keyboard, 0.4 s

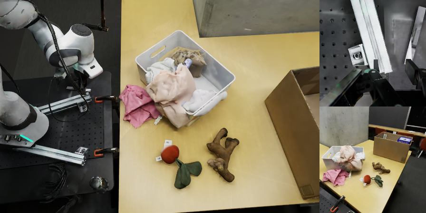R -362 956 580, -24 96 -12, -9 10 99, 45. Camera 1041, 0 89 45, 100 0 0

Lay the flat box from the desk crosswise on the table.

> a27 f4 w28 e7 j1 x5
